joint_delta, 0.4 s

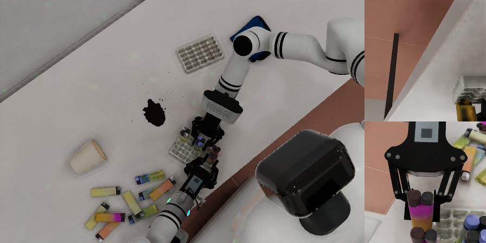R joints 38 106 -125 -47 95 64 -102, 262 -35 21, -16 62 -76, 97 25 0, 26. L joints -4 -103 140 69 54 34 -239, 204 -10 57, 18 -86 -48, 98 20 0, 22. Camera 117 178 1203, 18 -18 -97, -70 -71 0

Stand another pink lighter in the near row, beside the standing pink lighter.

R500500500500500500500501 L499500496501499496500478
